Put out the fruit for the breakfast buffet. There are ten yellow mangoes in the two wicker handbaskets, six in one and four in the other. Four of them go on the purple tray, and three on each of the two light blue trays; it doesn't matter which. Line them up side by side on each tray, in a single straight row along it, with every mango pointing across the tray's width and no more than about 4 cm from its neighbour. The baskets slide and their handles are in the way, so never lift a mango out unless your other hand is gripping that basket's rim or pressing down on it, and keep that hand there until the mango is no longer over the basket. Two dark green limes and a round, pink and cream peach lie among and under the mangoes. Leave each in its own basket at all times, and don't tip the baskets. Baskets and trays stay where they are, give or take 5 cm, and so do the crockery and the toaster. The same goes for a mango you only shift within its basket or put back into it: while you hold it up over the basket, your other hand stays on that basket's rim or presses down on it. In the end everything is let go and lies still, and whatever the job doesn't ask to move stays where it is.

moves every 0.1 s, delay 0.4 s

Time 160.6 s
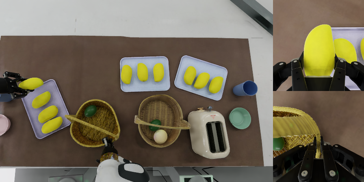C581 R470698214487594531537533413011e577586151 L364693287540589520544500410060e390592173

L498501501
L498500502
L498500502
hold
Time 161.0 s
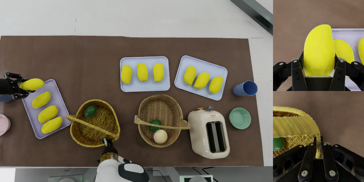C581 R471698213487594531537533413011e577586151 L366694285541589519543499410060e390592173

hold
hold
hold
R499500500 L500505499499501501490
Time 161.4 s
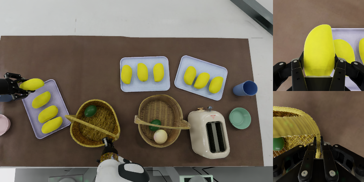C581 R471698213487594531537533413011e577586151 L365694286541589520544500410060e390592173

R498500500 L499510499
R498500500500500500521 L498523497498504501490
R498500500500500500521 L497536496498506502490
R499492497500500500521 L496538497497506502490
R501483495500500500512 L495537499497505502490
R504469492 L494528502498504501490
